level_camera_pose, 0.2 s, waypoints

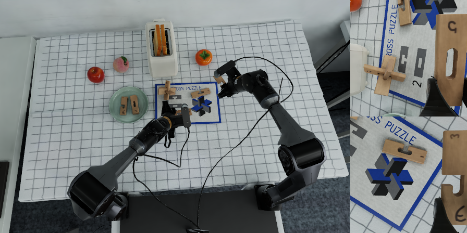R 203 832 393, -17 94 31, 83 -4 56, 28. L -14 855 285, 24 82 51, 17 48 -86, 28. Camera 974, -1 95 31, 100 1 0
R551708348483594531583496556028 L496714321524582551517548414028

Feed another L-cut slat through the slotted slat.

R544698339472590534561489579000 L494701328533565569502572431000
